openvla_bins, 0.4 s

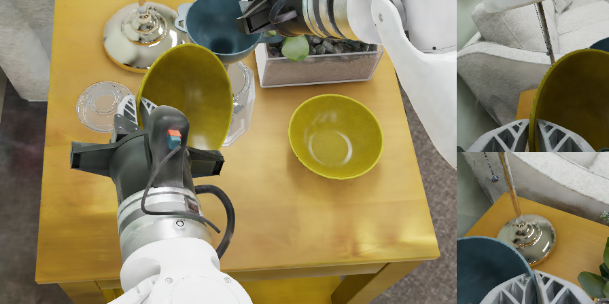R 27 -189 758, -56 -20 80, 78 -45 43, 5. L -99 -49 623, -24 -66 71, 93 5 36, 5. Camera 835, 6 -44 -89

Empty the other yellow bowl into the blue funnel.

167 127 119 153 141 123 0 157 149 150 115 152 104 0
